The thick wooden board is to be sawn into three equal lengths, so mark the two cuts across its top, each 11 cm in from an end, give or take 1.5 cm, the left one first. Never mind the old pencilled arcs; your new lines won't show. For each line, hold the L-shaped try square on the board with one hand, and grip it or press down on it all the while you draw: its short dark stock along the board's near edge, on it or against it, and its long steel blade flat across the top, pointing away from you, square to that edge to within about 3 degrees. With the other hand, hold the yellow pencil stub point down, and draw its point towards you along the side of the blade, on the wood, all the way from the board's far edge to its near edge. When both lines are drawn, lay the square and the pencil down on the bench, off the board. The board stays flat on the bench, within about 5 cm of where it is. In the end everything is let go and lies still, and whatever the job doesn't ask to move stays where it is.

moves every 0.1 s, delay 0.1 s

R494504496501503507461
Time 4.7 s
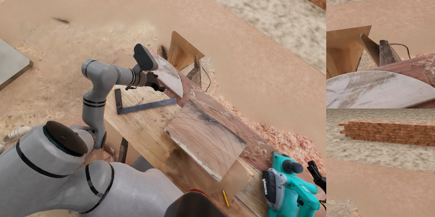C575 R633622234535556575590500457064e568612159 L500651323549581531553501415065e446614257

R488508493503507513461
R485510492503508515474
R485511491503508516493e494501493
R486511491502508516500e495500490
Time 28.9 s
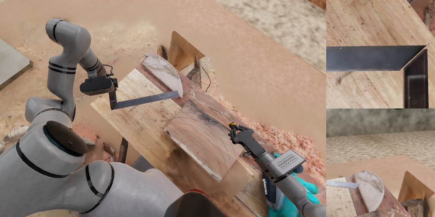C575 R572641273457539582588500547006e577608162 L443655315500600500402500480030e427599274

hold
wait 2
L501500500e500500500
L504501500500499500490e501501501
L509502499500498500490e503501501
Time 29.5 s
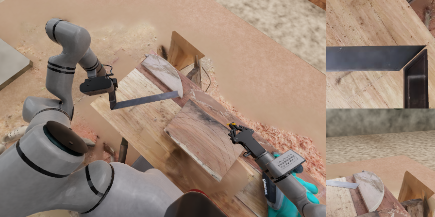C575 R572641273457539582588500547006e577608162 L443655315500600499402500479030e426599274

L514503499500497500490e505502503
L519504498500497500490e507503503
L523505497500496500490e509503504
L526506496499496500490e510503505
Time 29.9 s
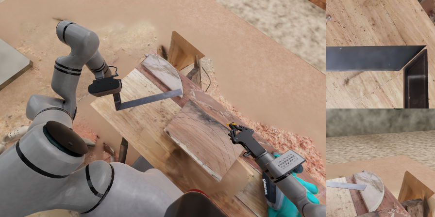C575 R572641273457539582588500547006e577608162 L450656314499600499404499473030e429599275

L529506495499495500490e511503506
L532506494500494499490e512504505
L534506492500495499490e513504505
L536507489500495500490e514504506
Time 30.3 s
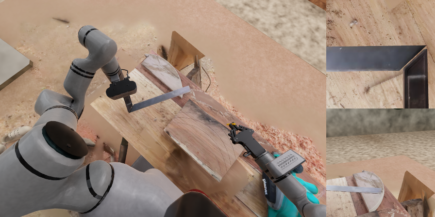C575 R572641273457539582588500547006e577608162 L462659311499600498407498463030e433600278

L538506487500494500490e515504506
L538505486500494499490e516504506
L538505484500494499490e516504505
L537505481501494499490e517503505
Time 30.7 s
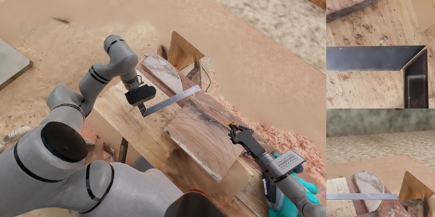C575 R572641273457539582588500547006e577608162 L476662305498600498412497452030e439602280

L536504480501494499490e517503505
L534503479500494499490e518502505
L534502477501494499490e518502505
L532502475501495499490e518501505
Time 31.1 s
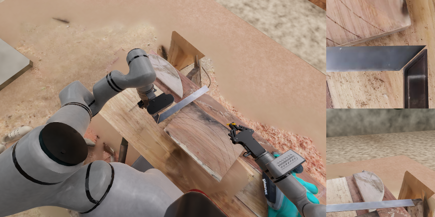C575 R572641273457539582588500547006e577608162 L489663296498600498418498442030e446603282

L529502475501495499490e517501504
L525502476500495499490e517501503
L523501476500496499490e516501502
L521501476501495499490e515500502
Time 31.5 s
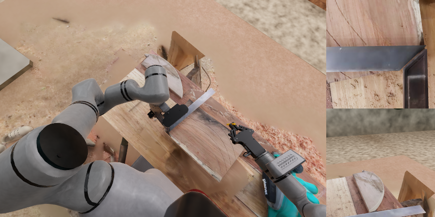C575 R572641273457539582588500547006e577608162 L499665286498600499424498435030e452603283

L518501476501496498490e514500502
L515501478500497499490e512500501
L512500480500497499490e512500501
L511500482500497499490e511500501
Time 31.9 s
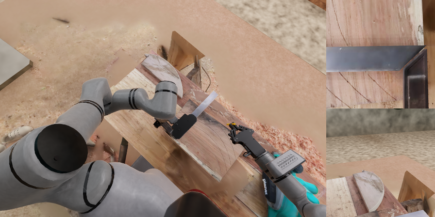C575 R572641273457539582588500547006e577608162 L504665277499600500429499429030e457603284

L509500485500498499490e509500501
L507500488501499499490e508500501
L505500491e506500500
L504500495500500499490e504500500
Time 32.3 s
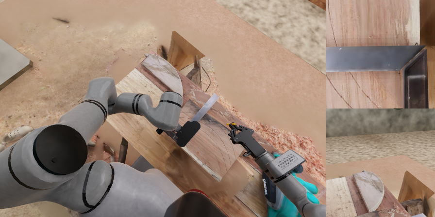C575 R572641273457539582588500547006e577608162 L506666272499600500431499427030e459603284

L504499498e502500500
L503499499
L502499500
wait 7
L501502500
L500503500
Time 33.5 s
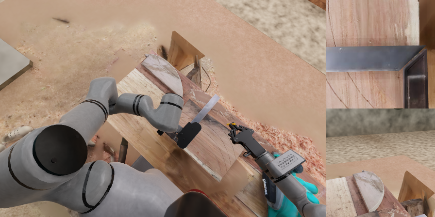C575 R572641273457539582588500547006e577608162 L507665271500600500431500427030e460602285

L499505500
L498504499e498495507
L498504500e499493508
L498504502
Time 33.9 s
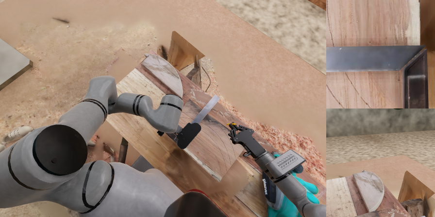C575 R572641273457539582588500547006e577608162 L507667271501600500431500427030e459602285

L499503501
L499503501
L499503501
L498503500
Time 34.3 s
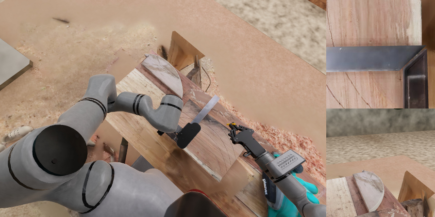C575 R572641273457539582588500547006e577608162 L507668271501600500431500427030e459601286

L498504500e499496504
L499504500e500496505
L499503502
L498503501
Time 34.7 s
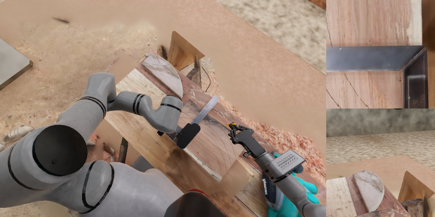C575 R572641273457539582588500547006e577608162 L507669271501600500431500427030e459600287

L498504501
L498504501
L500500500
hold
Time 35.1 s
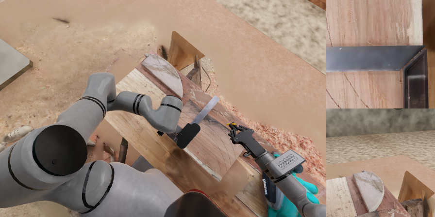C575 R572641273457539582588500547006e577608162 L507669271501600500431500427030e459600287

hold
hold
L499502500
L499502500
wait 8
R494507510e499501507
R479525530501500502495e495503522
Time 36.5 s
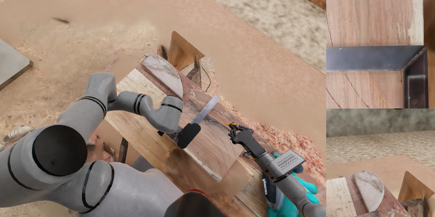C575 R571643274458539582589500546006e576608165 L507669271500600500431500427030e459600287

R465542542501500501495e491505534
R468538533499500500495e491504529
R485516516e495501515
R497501505
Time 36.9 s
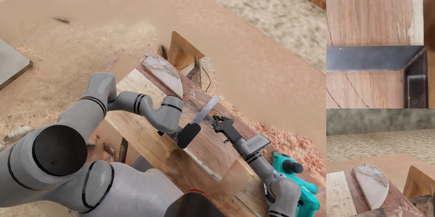C575 R561656286457539581588500547006e574609172 L507669271500600500431500427030e459600287

R501498501
hold
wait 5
R499502502
R498505503
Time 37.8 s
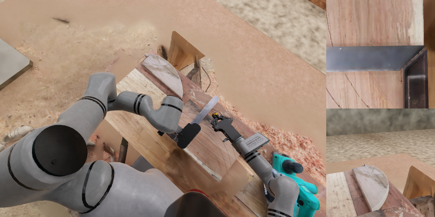C575 R561656286457539582589500546006e574609174 L507669271500600500431500427030e459600287

R496504504
R496504503
R497505503
R497505502e504498502
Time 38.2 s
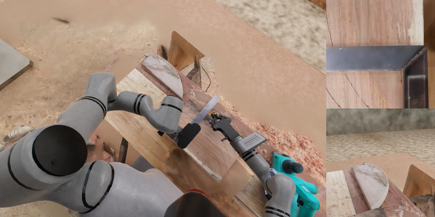C575 R560659287458539582589500546006e574609175 L507669271500600500431500427030e459600287

R497503502e505497501
R501505501
R501505501
R498502501
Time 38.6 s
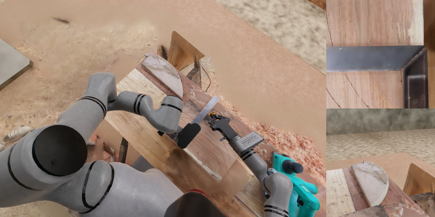C575 R560661288458539582589500546006e574609176 L507669271500600500431500427030e459600287

R497501501
R498502500
R498502500
R498502501e505497501
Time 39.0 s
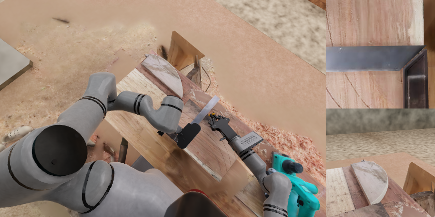C575 R560662288458539582589500546006e574609176 L507669271500600500431500427030e459600287

R497502501e506497501
R501503500
R501503500
R499503500
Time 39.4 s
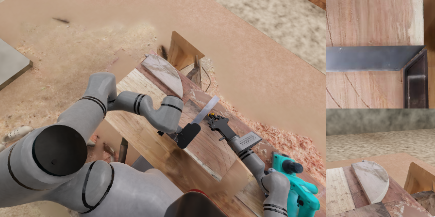C575 R560662288457539582589500546006e575608177 L507669271500600500431500427030e459600287

R499503500
R500500500
hold
hold
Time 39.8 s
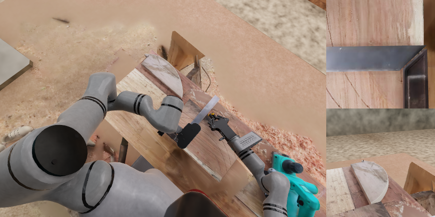C575 R560662288457539582589500546006e575608177 L507669271500600500431500427030e459600287

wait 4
R499501501
R498502502
R496502499
R494502495
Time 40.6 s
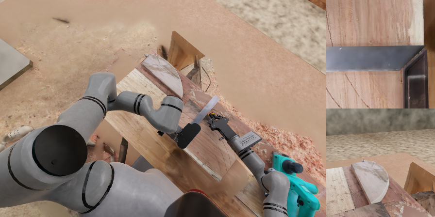C575 R559662288457539582589499546006e575608176 L507669271500600500431500427030e459600287

R490502490
R489502486
R484502480
R481502477
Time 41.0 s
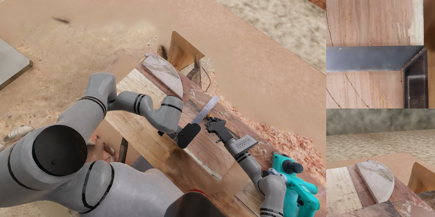C575 R554662283457539582588499547006e573610170 L507669271500600500432500427030e459600287

R480503475e497502471
R480503474e498500472
R480502474
R481503475500500501494
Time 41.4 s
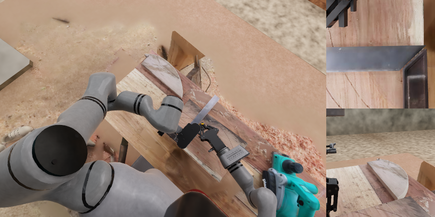C575 R545662274457539582588499547006e570611159 L507669271500600500431500427030e459600287

R481503475
R480503474
R479503474
R479503474499500500494
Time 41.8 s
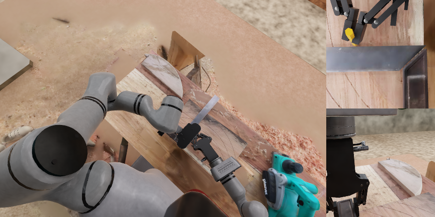C575 R537662264456538582588500547006e565611149 L507669271500600500431500427030e459600287

R481503476e491496479
R485503480
R488503484
R493503490
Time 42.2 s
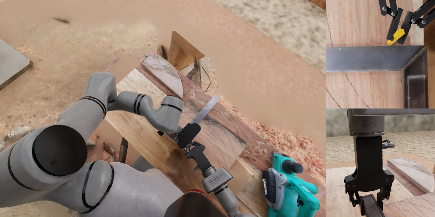C575 R530662257456538582588500547006e562609142 L507669271500600500431500427030e459600287

R494502491
R493502490
R494503491
R495503492499499500494
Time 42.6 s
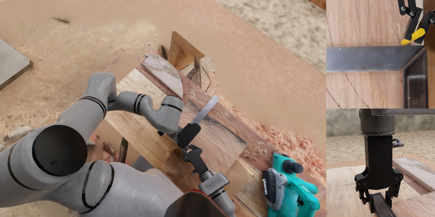C575 R527662254456538582588500547006e560609139 L507669271500600500431500427030e459600287

R495502492
R495502492
R494503492
R495503493
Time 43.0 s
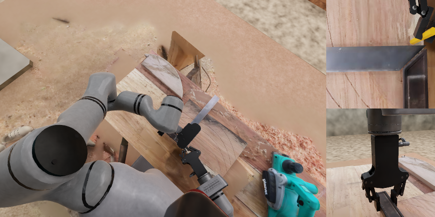C575 R525662252456538581588500548006e559608138 L507669271500600500431500427030e459600287

R497503495
R499502497
R499502498
R499503498
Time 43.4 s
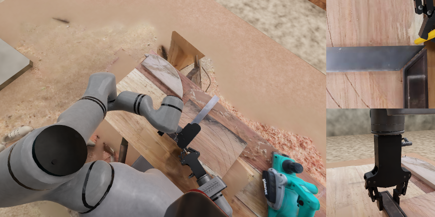C575 R525662251456538581588500548006e558608137 L507669271500600500431500427030e459600287

R499503498
R499502498
R499502498
R499502498
R499503498
R499503498
R499502498
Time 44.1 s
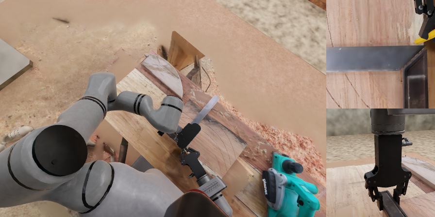C575 R525662251456538581588500548006e558608137 L507669271500600500431500427030e459600287

R496502494
R492502490
R494501490
R499498493
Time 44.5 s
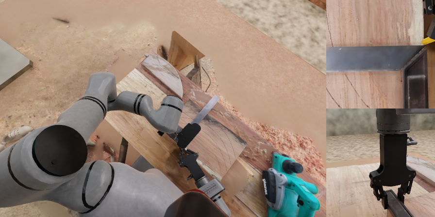C575 R523663249455539581588500548006e557607135 L507669271500600500431500427030e459600287

R502492496
R503490496
R516488500500502500494
R528485503500504499494
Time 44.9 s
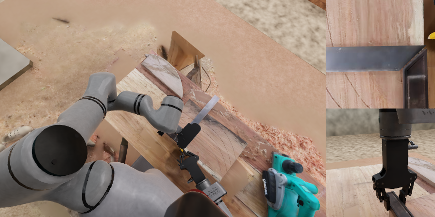C575 R525659247456539581588501548006e559605133 L507669271500600500431500427030e459600287

R533484505500505499494
R532490507500504499494
R535495511500505499494
R534496512501505500494
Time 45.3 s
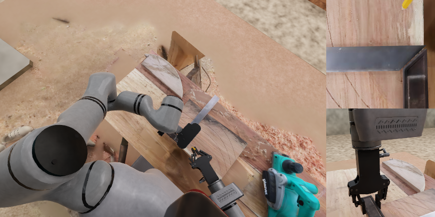C575 R539655250462539584591500541006e565603132 L507669271500600500431500427030e459600287

R533498512501504500494
R532499513500504501494
R531498514500504500494
R532498514500504500494
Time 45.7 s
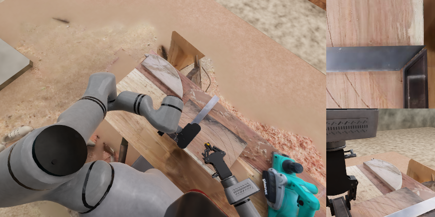C575 R553655255468540586594500535006e569603136 L507669271500600500431500427030e459600287

R533498514501505500494
R532498514501505500494
R530498514501504501494
R532498515501504501494
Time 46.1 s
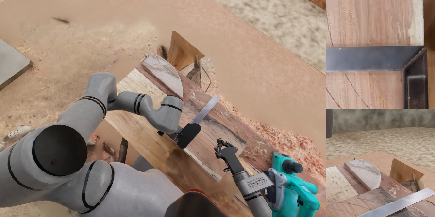C575 R567655260474540588596499529006e573604140 L507669271500600500431500427030e459600287

R529498514500504501494
R517497509
R514497507501502500494
R516499507
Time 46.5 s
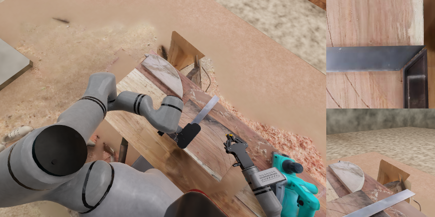C575 R576655263478540589597500524006e576604144 L507669271500600500431500427030e459600287

R515498508501502500494
R511497507
R508498506501502501494
R507498505
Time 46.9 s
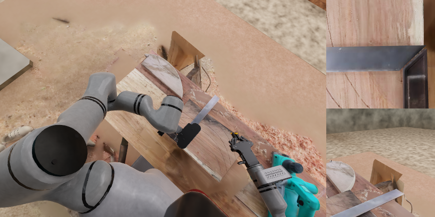C575 R582655266480539590598499522006e577604147 L507669271500600500431500427030e459600287

R506498504
R506498504
R505498504501501500494
R506497505
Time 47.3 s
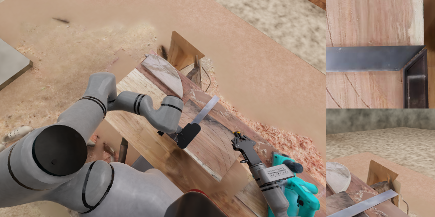C575 R584655266481539590598499521006e578604148 L507669271500600500431500427030e459600287

R504498504
R501497502
R499498501
R499498501
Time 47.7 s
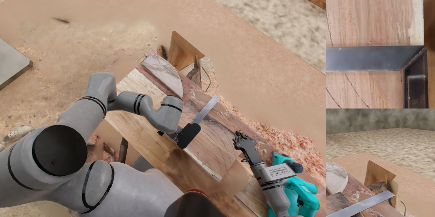C575 R585655267482539590598499520006e578604149 L507669271500600500431500427030e459600287

hold
R500498501
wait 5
L499494500
L499486500
L501488500
L500496501
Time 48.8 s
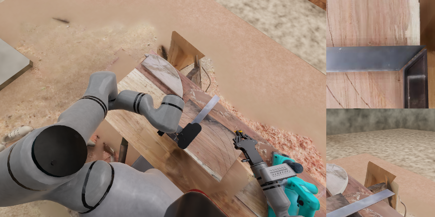C575 R585655267482539590598499520006e578604149 L507666271500600500431500427030e460600288

hold
hold
L506500497500500499490e504499501
L522501485499500499490e522498501
L539501470498501499490e544495498
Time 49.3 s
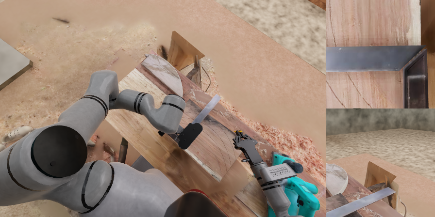C575 R585655267482539590598499520006e578604149 L510666269500600500433500426030e466599287

L548500458e557492493
L544500456500502500490e559489488
L533501462501502501490e550488486
L520500475e532491489
